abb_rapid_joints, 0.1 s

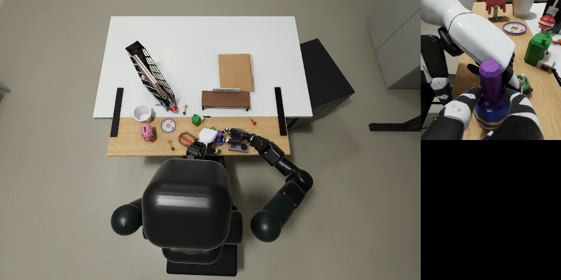R joints -38 -44 51 -2 15 16 19, 412 -83 70, -3 87 -49, 100 3 -1, 20, tips 7 52 210, 13 89 202, -3 55 138, -25 64 135, -47 75 136. L joints -23 -12 -25 -3 87 13 -50, 404 -84 22, 4 -68 -73, 100 -2 7, 89, tips 2 22 171, 12 155 184, 25 88 133, 47 96 126, 69 107 120. Camera 31 -35 1120, 32 0 -95, 4 -100 1
T_ROB_R: MoveAbsJ [-38.0,-43.6,50.6,-2.0,15.5,16.1,19.1], vmax, fine, tool0;
T_ROB_R: g_MoveTo 20.5;
T_ROB_R: Set_thumb [6.6,52.4,210.2];
T_ROB_R: Set_index [13.3,89.0,202.3];
T_ROB_R: Set_middle [-2.5,54.6,137.7];
T_ROB_R: Set_ring [-25.3,63.6,135.3];
T_ROB_R: Set_little [-47.3,75.0,135.5];
T_ROB_L: MoveAbsJ [-23.3,-11.6,-24.7,-2.5,86.8,12.6,-49.9], vmax, fine, tool0;
T_ROB_L: g_MoveTo 89.1;
T_ROB_L: Set_thumb [2.1,21.7,171.1];
T_ROB_L: Set_index [12.0,154.7,183.6];
T_ROB_L: Set_middle [25.2,88.3,133.3];
T_ROB_L: Set_ring [47.0,95.6,126.1];
T_ROB_L: Set_little [68.8,106.5,120.3];

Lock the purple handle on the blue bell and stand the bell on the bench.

T_ROB_R: MoveAbsJ [-38.1,-43.7,50.8,-2.8,15.4,17.3,19.0], vmax, fine, tool0;
T_ROB_R: g_MoveTo 0.0;
T_ROB_R: Set_index [13.2,88.8,202.3];
T_ROB_L: MoveAbsJ [-23.8,-10.9,-24.3,-7.4,87.8,12.9,-53.8], vmax, fine, tool0;
T_ROB_L: g_MoveTo 94.7;
T_ROB_L: Set_thumb [2.2,21.9,171.3];
T_ROB_L: Set_index [12.1,154.6,183.7];
